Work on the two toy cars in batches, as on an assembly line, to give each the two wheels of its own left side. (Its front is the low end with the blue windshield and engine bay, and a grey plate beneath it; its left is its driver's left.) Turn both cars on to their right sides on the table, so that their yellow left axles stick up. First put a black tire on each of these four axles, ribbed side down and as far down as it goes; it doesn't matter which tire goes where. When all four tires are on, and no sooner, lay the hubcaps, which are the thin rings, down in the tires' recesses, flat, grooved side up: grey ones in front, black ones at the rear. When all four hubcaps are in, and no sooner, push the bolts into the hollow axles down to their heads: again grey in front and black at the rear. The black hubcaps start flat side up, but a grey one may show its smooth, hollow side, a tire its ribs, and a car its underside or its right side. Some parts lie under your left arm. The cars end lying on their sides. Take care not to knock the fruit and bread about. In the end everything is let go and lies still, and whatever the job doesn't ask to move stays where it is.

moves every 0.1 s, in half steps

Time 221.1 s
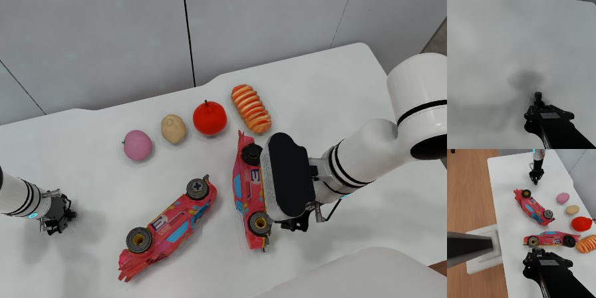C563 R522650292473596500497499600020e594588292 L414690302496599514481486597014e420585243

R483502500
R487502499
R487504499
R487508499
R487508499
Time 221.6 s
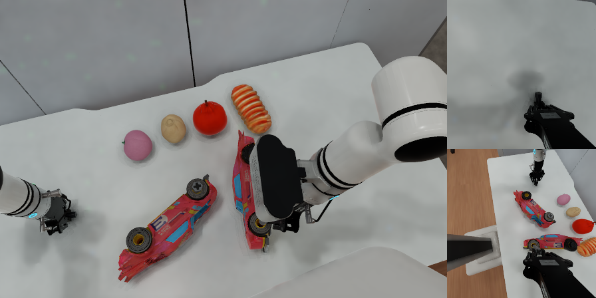C563 R519651292473596500497499600020e591589293 L414690302496599514481486597014e420585243

R494508500
R497510501
R500508500
R503506499
R503504499
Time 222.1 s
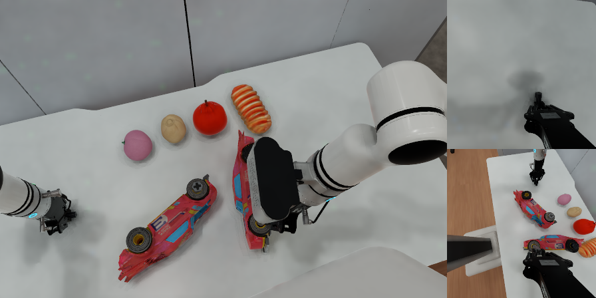C563 R518653292473596500497499600020e591589292 L414690302496599514481486597014e420585243

R504504500
R504504501
R504504501499502497490
R500504500501502487490
R494504500502500479490
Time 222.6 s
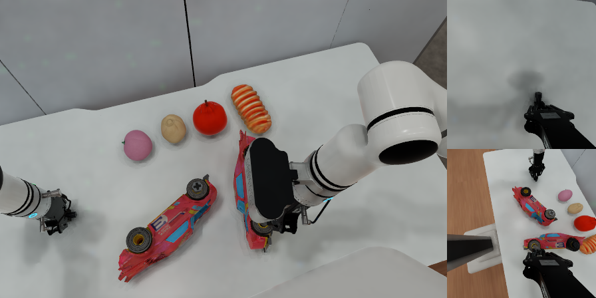C563 R519654292479598500498500600020e587589294 L414690302496599514481486597014e420585243

R486504499502496477490
R486506499500498478490
R486506497500498483490
R490508498501498487490
R494512498499500491490
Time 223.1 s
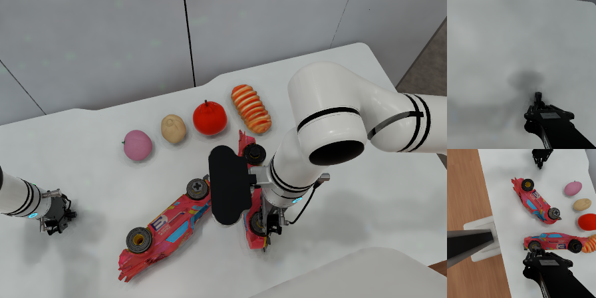C563 R517656292494600500497500600020e573585297 L414690302496599514481486597014e420585243

R496512499500500494490
R498512499
R500514500
R500514500
R500516500
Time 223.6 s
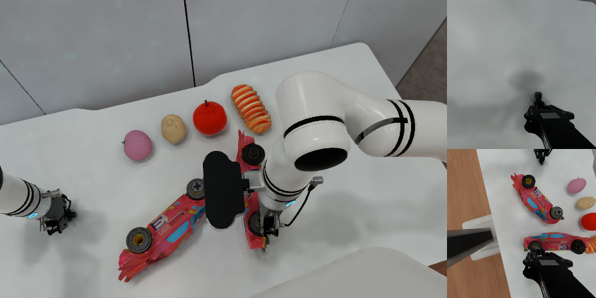C563 R516659292496600501497499600020e571586297 L414690302496599514481486597014e420585243

R500516500
R503514499
R503514499
R502516501
R500514500
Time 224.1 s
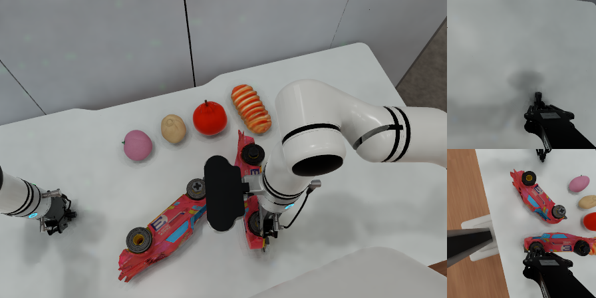C563 R517662292496600501497499600020e571588296 L414690302496599514481486597014e420585243

R500510500
R500510500
R502510501
R503508499
R500500500
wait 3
R500502500500500500514 L520478499503516499490
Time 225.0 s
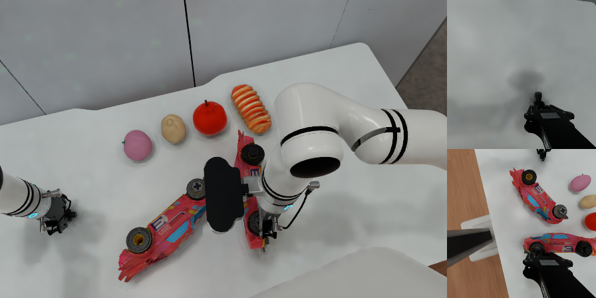C563 R516663292496600501497499600021e572588296 L416689303497599514483486598014e420585242

R500502500500500500514 L541456499503532497490
R500500500500500500511 L519468497503520499490
L509480495503520499490
L523478496505530498490
R496476505496514505500 L530474499507534494490
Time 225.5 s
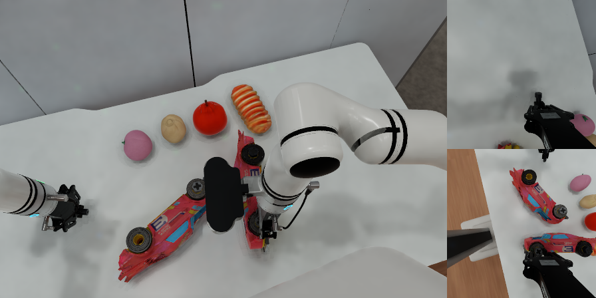C563 R516662292496600500499500600032e572588296 L424682303505598518509482598014e415582238

R493452508492528510500 L529476497507534494490
R495454513489532513500 L527476496508532497490
R499468513487530512500 L531476497508534497490
R504476512483530510500 L529476498510534497490
R502478512481530510500 L529476497510534495490
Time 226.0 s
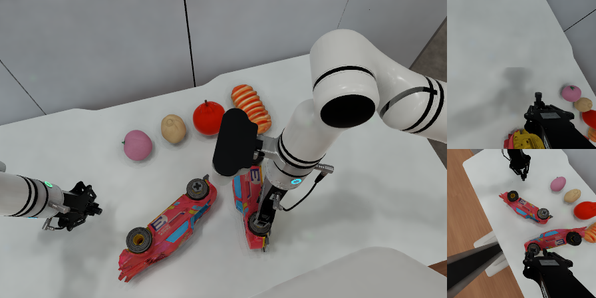C563 R515653295484598490525514596032e578586297 L434676302515596522540474588014e412580234

R501478513481532510500 L529476497510534495490
R499476513481532510500 L530476499512532498490
R499476514480532507500 L535476499512532498490
R497476514481532505500 L535476499512532498490
R495474513483532506500 L533476498513532499490
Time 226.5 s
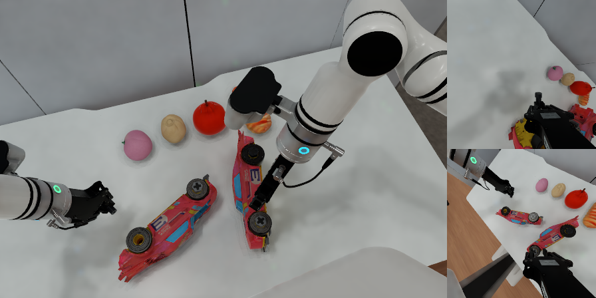C563 R514647298473594480550532581032e582586296 L444669302525593526565464567014e410579231

R496474511483530506500 L533478498515532500490
R493476512481530505500 L533478498515532500490
R491476512481532503500 L535476499515532500490
R489474511483532504500 L537476499517532500490
R487472512483532504500 L539476498519530501490
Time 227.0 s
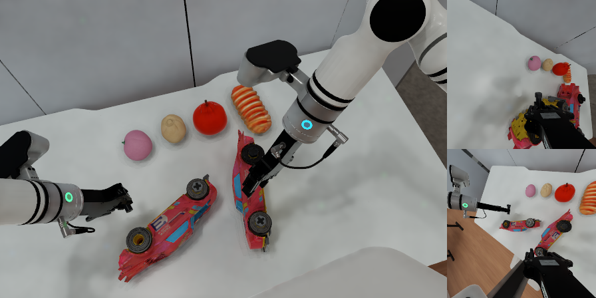C563 R511640301462589475569546556032e584585296 L454663302534589530581456538014e409579228

R485472511484532502500 L537476498519530501490
R483470510484532502500 L535478499518530503490
R480468512483530504500 L537478498520528504490
R480470513483530504500 L539476498522530504490
R472470511484532502500 L538478496522530504490
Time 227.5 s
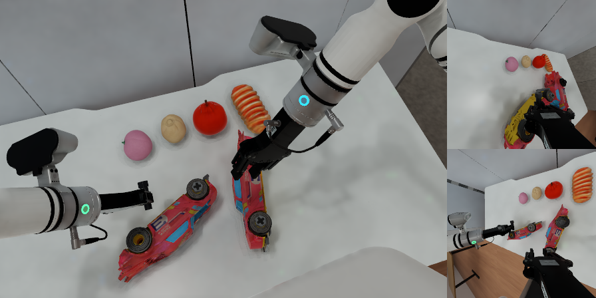C563 R506633304452584474581554525032e584584297 L466657301541584535589454504014e408579225

R467470508484532502500 L539478498521528506490
R478482502492516503500 L540478496521528506490
R494494500 L541476499523528507490
L540478496525526508490
L542478497525526508490
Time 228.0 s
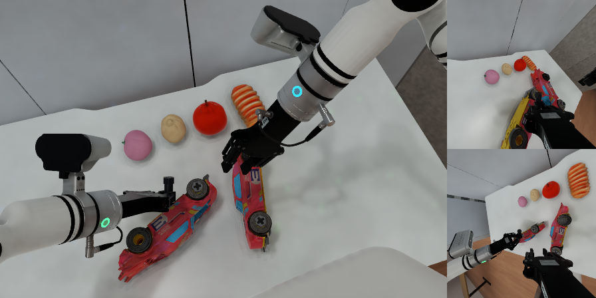C563 R503630304449582475582555514032e583584297 L477651301546579541589463472014e408580224

L545480496524526510490
L546478497524526510490
L546476497526526510490
L546474499526526510490
L544478498524524510490
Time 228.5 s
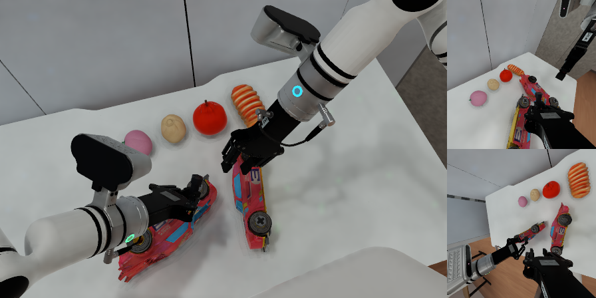C563 R503630304449582475582556514032e583584297 L488646300549573547582480446014e409582224

L537482499520518508490
L532484500517516507490
L518490498509508504490
L515492500507506503490e505512498
L516492498509508504490
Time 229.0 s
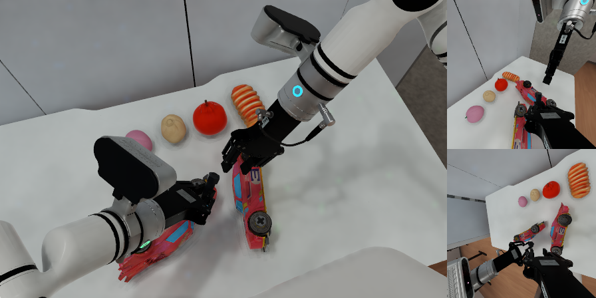C563 R503630304449582475582556514032e583584297 L494643300550570551576491436014e410584225

L516492498509508504490
L514494497507508503490
L514494497507508503490
L515492500507508503490
L515492500507506503490
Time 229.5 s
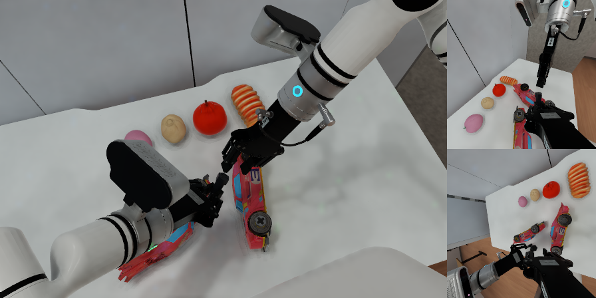C563 R503630304449582475582556514032e583584297 L497641300551568552572498431014e411585226

L509494499
L503498497
hold
hold
R493508495
R488512491
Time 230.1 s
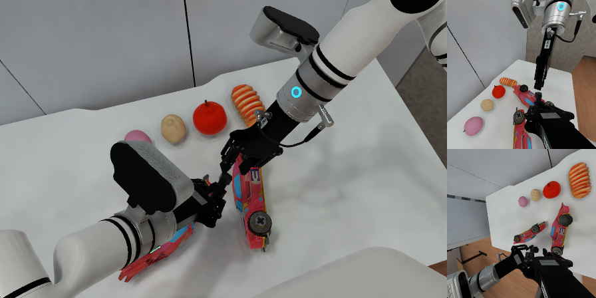C563 R502631304448582475582556514032e583585297 L498641300552568552572499430014e412586226

R489516489
R490514492
R493510495
R494510493
R494512493
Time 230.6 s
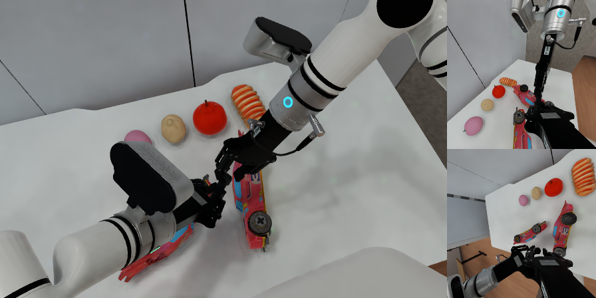C563 R500633302448582475582556514032e582586296 L498641300552568552572499430014e411586226

R493514491
R495508496
R499504497
hold
hold
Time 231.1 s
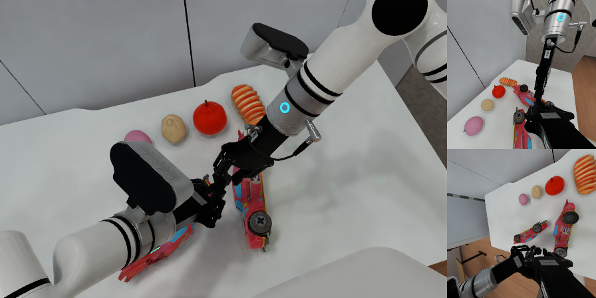C563 R499634301448582475582556514032e582587296 L498641300552568552572499430014e411586226

R500502500500500500468
R500502500500500500468
R500502500498500499481
R500502500500500500481
R500500500500500500481
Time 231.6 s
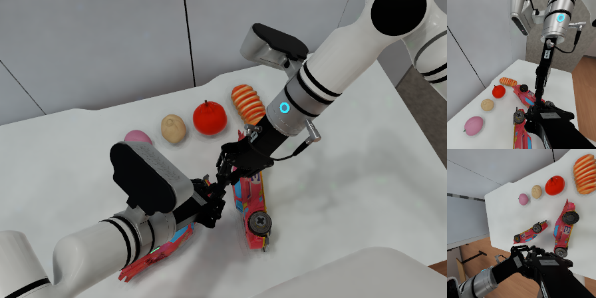C563 R499635301448582475582556514020e582587296 L498641300552568552572499430014e411586225

hold
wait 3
L502500501500500500519
L502500501500500500519
L502500501500500500515
hold
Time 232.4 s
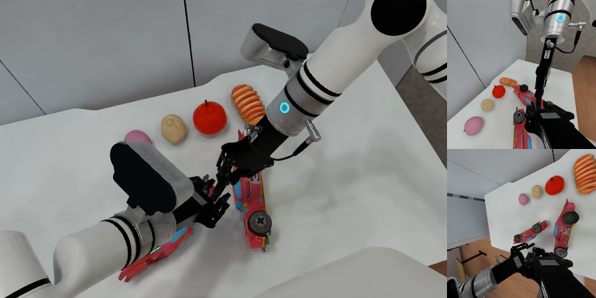C563 R499635301448582475582556514020e582587296 L498641300552568552572499430031e411585225

hold
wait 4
L471496491492494499500
L443492482485488500500
L438494482486488503500
R488502493509490504490 L436502481483484504500
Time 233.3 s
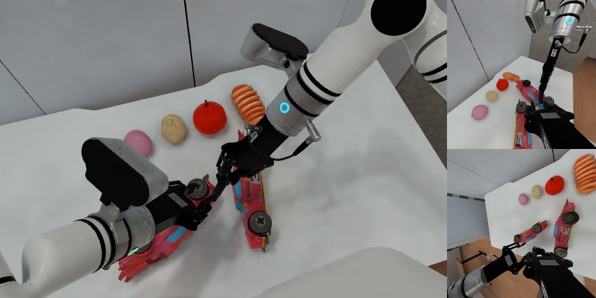C563 R499635301448582475581556516020e582588296 L489639297548572550577493436031e407579223

R475504486517482505490 L428506480479478505500
R477502487516484504490 L441506485483484504500
R479504487518484503490 L443506486483484504500
R480510486523482502490 L430508486479478505500
R482506484516484502490 L442506490484482507500
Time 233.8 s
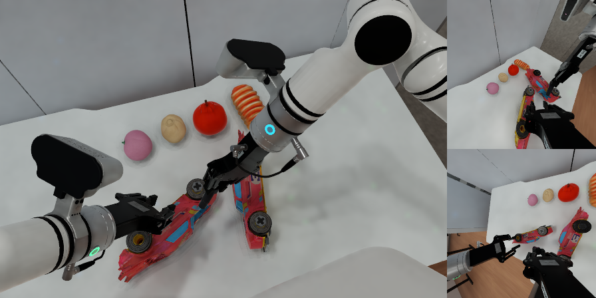C563 R494636298450584481576554537020e579589295 L474640293537582544587486452031e404570221

R484506487517486500490 L443506491485482505500
R481510488522484500490 L434506487483478504500
R482506486517484500490 L438506488485480505500
R482506486517484500490 L439508487484480507500
R480510486522480500490 L430508486483476506500
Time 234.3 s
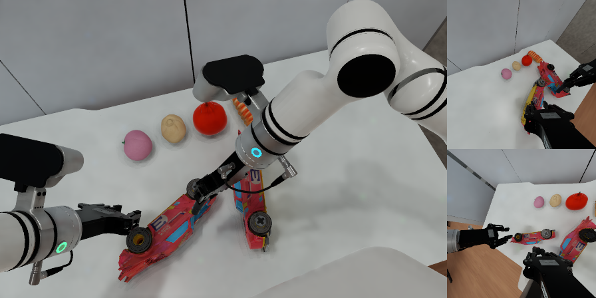C563 R490639295453587488570545556020e576589295 L459642290527589538594484471031e402564219

R482508484517484500490 L445504491487482506500
R482506486517484500490 L444506489487480506500
R480510486520478499490 L434508487484476507500
R484506487515482500490 L443506491488480508500
R483506489515484500490 L445504491489480506500
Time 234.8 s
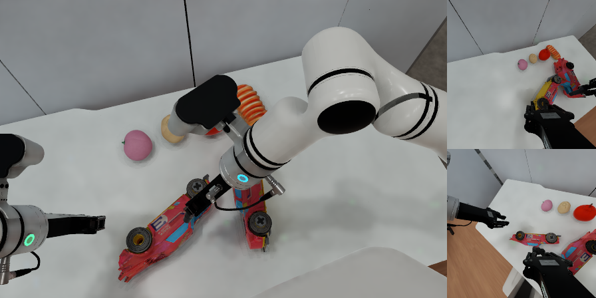C563 R486641292455589495560534572020e572588296 L445644287516594531599486491031e402560219

R481510488519478501490 L434506487486476507500
R482506486514482501490 L442506488488480508500
R484506487513482501490 L446506490491480507500
R482510486517476500490 L436506488488474508500
R484508487513482501490 L442506488490480509500
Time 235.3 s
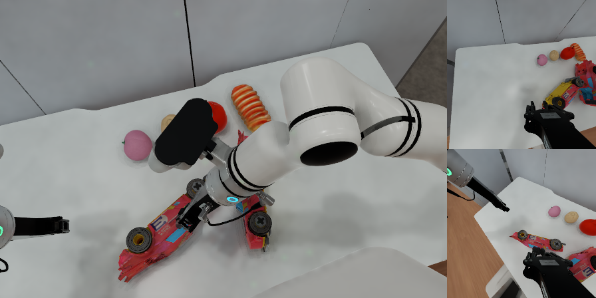C563 R482644289456590499545523586020e568588296 L429646284504597523599493513031e402557220

R483506489510482502490 L448504490493482508500
R484506492512478503490 L443506491493478508500
R487508490512482503490 L445504491492480510500
R491504494506490500490 L468502494493488506500
R487506490510482502490 L490500498
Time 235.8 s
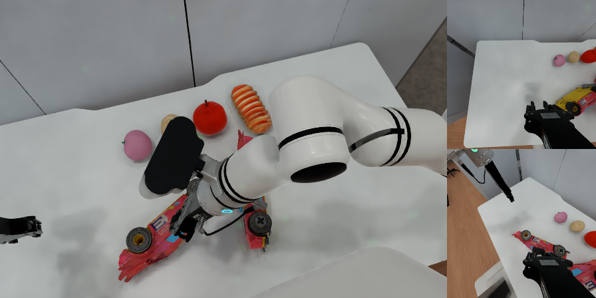C563 R479646287455589501530515594020e566588295 L419647283495598517596500528031e402556221

R480510490516474502490
R487508490510484502490
R486504492507484503490e494510493
R488508493510480502490
R487510490507482503490
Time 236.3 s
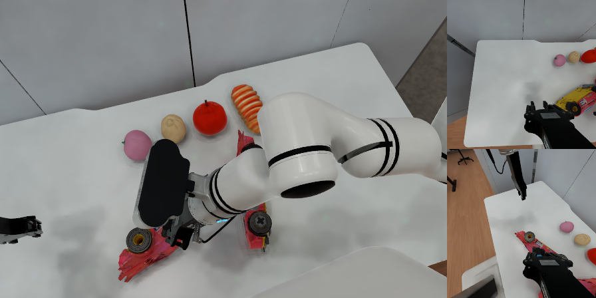C563 R476648285453588501511505599020e565589295 L419647282495599516596500528031e402556222

R488508491510482502490
R490506494510486502490
R488506491510484502490
R488506491508484501490
R491502494504492501490
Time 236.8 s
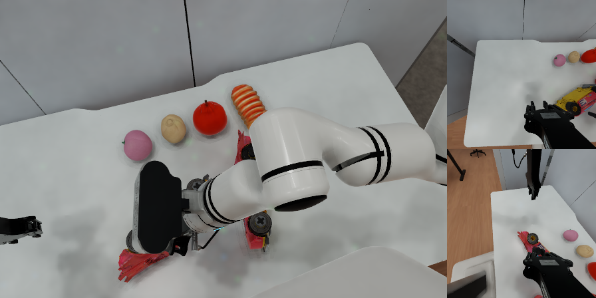C563 R473650284452588502498497600020e563589295 L419647282495599516596500528031e402556222

hold
hold
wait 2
R494502500
R489502500
R485502500
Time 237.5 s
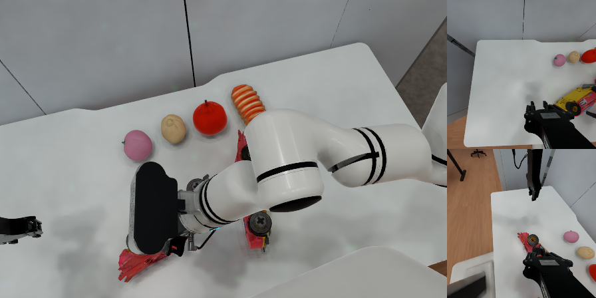C563 R472650284452588502497497600020e562589294 L419647282495599516596500528031e402556222

R485500500
R485500500
R482500502
R482500502
R483500500499500502490
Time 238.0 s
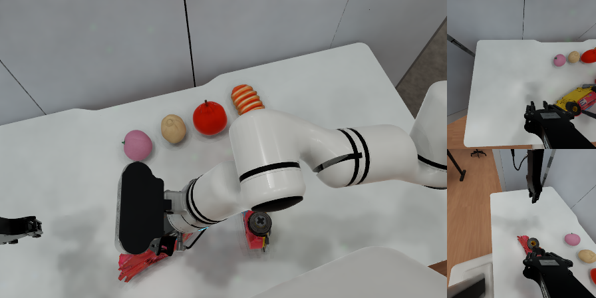C563 R468651284452588502497497600020e559588294 L419647282495599516596500528031e402556222

R485502500
R485502500
R487500501
R485502500e492488503
R487504501e494488504
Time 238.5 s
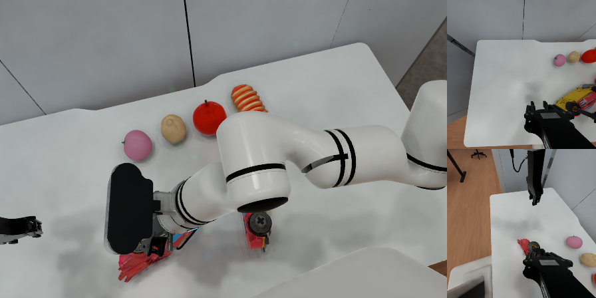C563 R464651284451587501497497600020e556588293 L419647282495599516596500528031e402556222

R488504502
R492502503
R496506499
R498510499
R500508500
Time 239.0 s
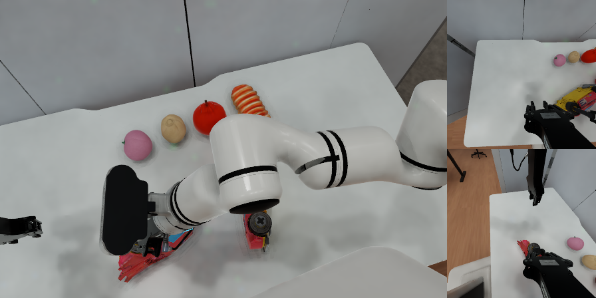C563 R463653284451587502497497600020e555587293 L419647282495599516596500528031e402556222

R502506501e506492507
R504504501e508488507
R505500504
R504500501
R502502501499500497490
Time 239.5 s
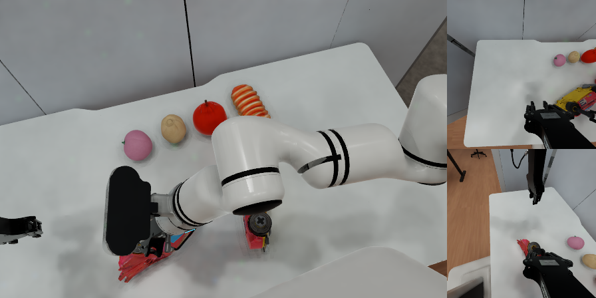C563 R464654284451587501497497600020e555586294 L419647282495599516596500528031e402556222

R499502502499500487490
R493502502502500479490
R488502497502500477490
R487504495502500477490
R489504496501500481490e441458481
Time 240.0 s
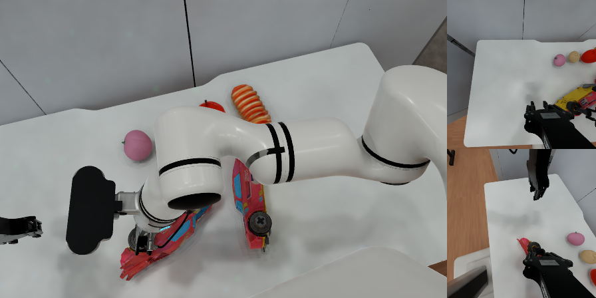C563 R462655284468595502498497600020e542579291 L419647282495599516596500528031e402556222

R491508494501500487490e460466486
R492508499501500492490
R494508498
R496510499
R496514499
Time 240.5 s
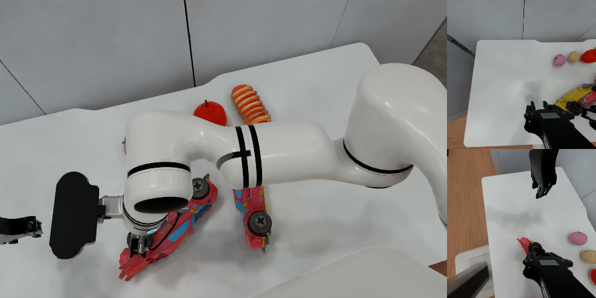C563 R461657284473596503497496600020e536575288 L419647282495599516596500528031e402556222

R498514499e494490498
R501514498e496488500
R497510503
R499510504
R500512500
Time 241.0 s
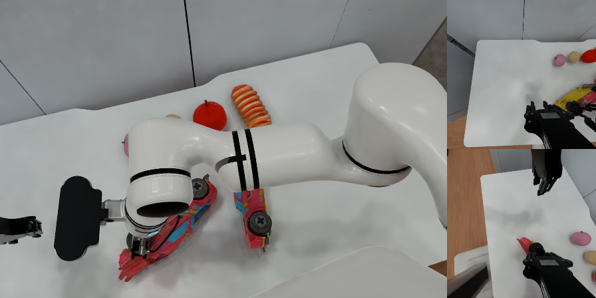C563 R461661284473596503497496600020e536575288 L419647282495599516596500528031e402556222

R500514500
R500512500
R500510500e494488500
R499508502e494486500
R500500500
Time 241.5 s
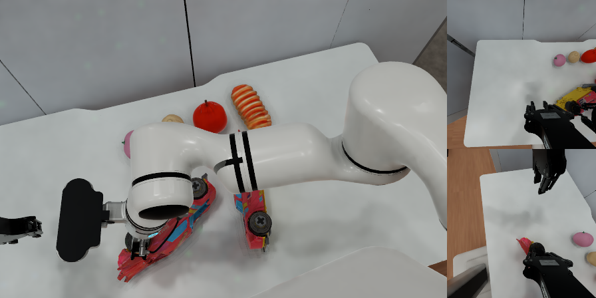C563 R460663284472596503497496600020e535574288 L419647282495599516596500528031e402556222

R500500500
hold
hold
hold
hold
R501500498499500502514
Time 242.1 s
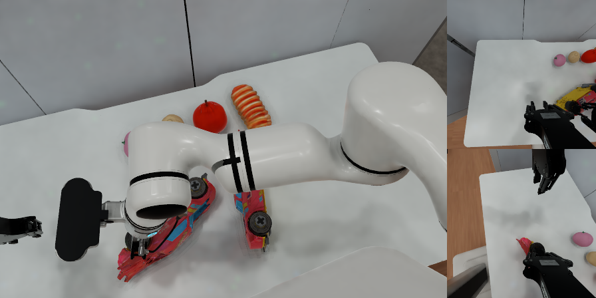C563 R460663284472596503497496600021e535573288 L419647282495599516596500528031e402556222

R501500498499500502512
R502500501500500500509
hold
hold
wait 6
R528478511
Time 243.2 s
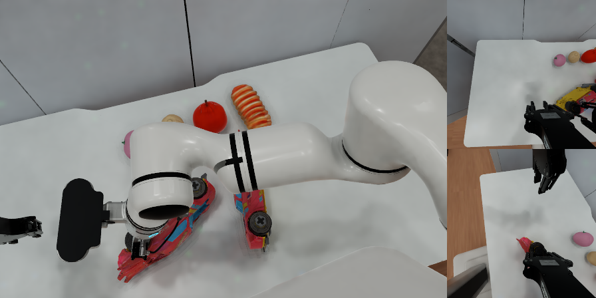C563 R461662284472596502497497600030e537573289 L419647282495599516596500528031e402556222

R556456522
R570460536
R568470535
R560480528
R560484528
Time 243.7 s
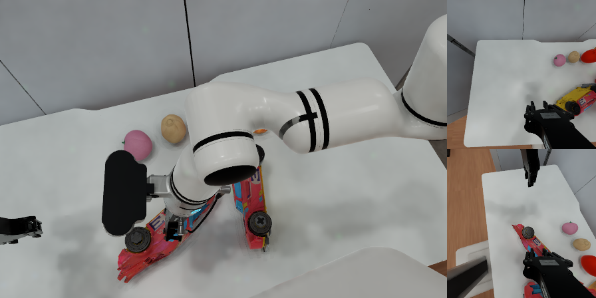C563 R476654290472596503497496600030e552569298 L419647282495599516596500528031e402556222

R564482528
R561484526
R560484528
R563484527
R559486525
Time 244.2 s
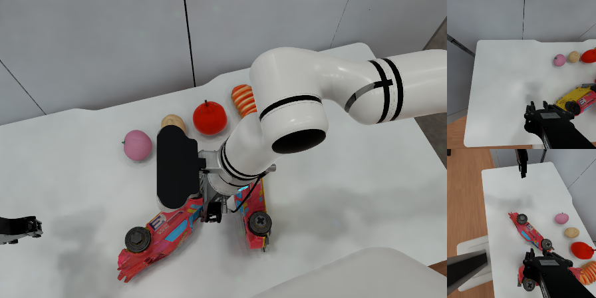C563 R491649296472596503497496600030e566566302 L419647282495599516596500528031e402556222

R535492516
R527494513
R529494509
R530494512
R524494510
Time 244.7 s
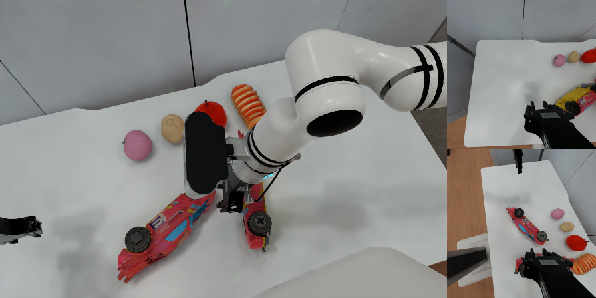C563 R498648300472596503497496600030e574565303 L419647282495599516596500528031e402556222

R520496508
R517498505
R516498504
R513496505
R513496505
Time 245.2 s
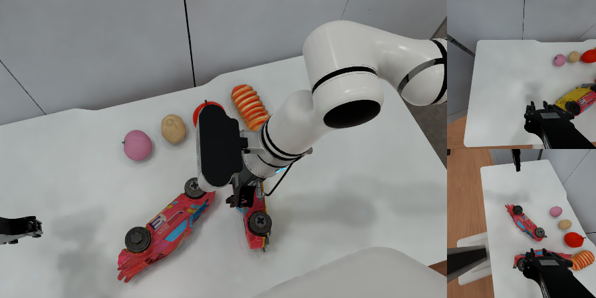C563 R502647301472596503497496600030e578564303 L419647282495599516596500528031e402556222

R511498504
R506500500
hold
hold
hold
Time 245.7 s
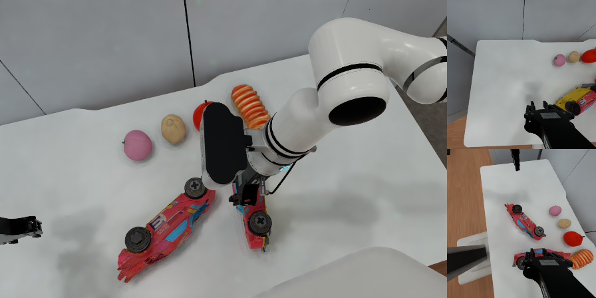C563 R503647302472596503497496600030e579564303 L419647282495599516596500528031e402556222

hold
hold
hold
hold
hold
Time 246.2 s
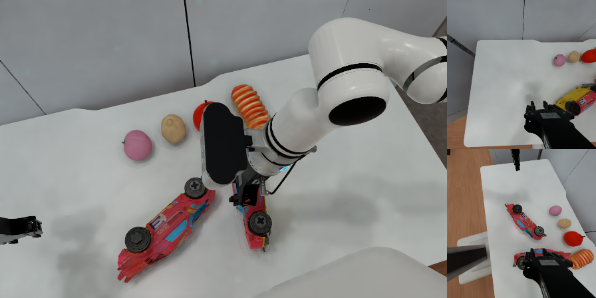C563 R503647302472596503497496600030e579564303 L419647282495599516596500528031e402556222

hold
hold
hold
hold
hold
